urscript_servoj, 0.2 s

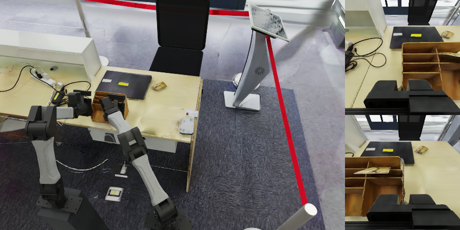R joints 42 157 140 -28 33 27, 532 130 57, 81 0 -59, 1 -100 1, 2. L joints 10 121 73 11 7 5, 528 325 59, 80 2 -59, 2 -100 0, 2. Camera -300 -329 1087, 65 12 -75, 18 -98 0
servoj([0.7319, 2.7384, 2.4508, -0.4925, 0.5698, 0.4746]) # right
rq_move(248) # right
servoj([0.1738, 2.1096, 1.2791, 0.1850, 0.1219, 0.0941]) # left
rq_move(248) # left

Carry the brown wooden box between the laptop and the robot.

servoj([0.7338, 2.7471, 2.4295, -0.4752, 0.5768, 0.4790]) # right
rq_move(255) # right
servoj([0.1753, 2.1285, 1.2792, 0.2008, 0.1368, 0.0972]) # left
rq_move(255) # left
